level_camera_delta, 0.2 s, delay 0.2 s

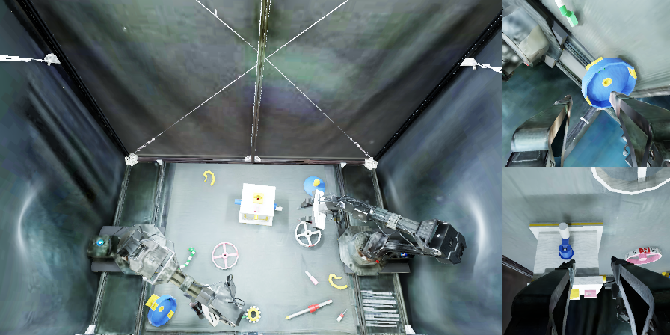R 237 1106 356, -56 83 7, -10 2 -99, 36. L -181 1104 38, -74 62 25, 32 66 -68, 40. Camera 1236, 3 89 46, 100 -3 0

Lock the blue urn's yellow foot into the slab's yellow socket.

R500500500500500500501 L462506477508511511499
